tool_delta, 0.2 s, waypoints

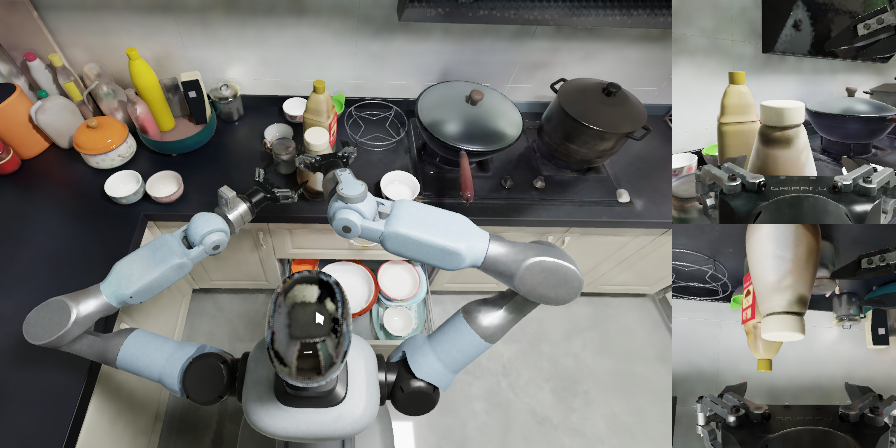R -22 658 684, -24 27 93, -97 0 -25, 104. L -93 772 689, 64 9 76, 77 0 -64, 103. Camera 980, 2 83 55, 100 -3 0

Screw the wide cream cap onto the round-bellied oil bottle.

done
